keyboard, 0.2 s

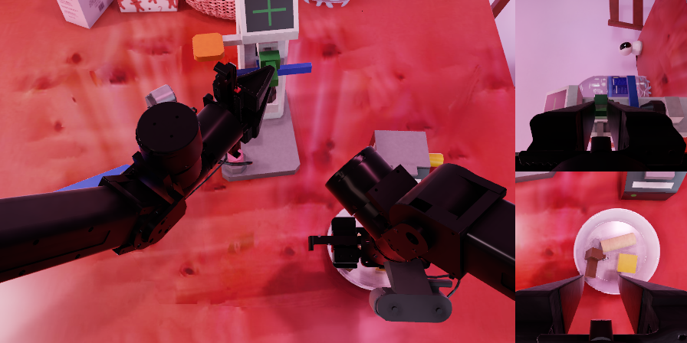R 146 613 226, 0 97 25, 100 1 -1, 40. L 13 494 412, 60 0 80, 0 100 0, 14. Camera 711, 0 88 48, 100 0 0

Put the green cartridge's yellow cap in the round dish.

L> w5 x14
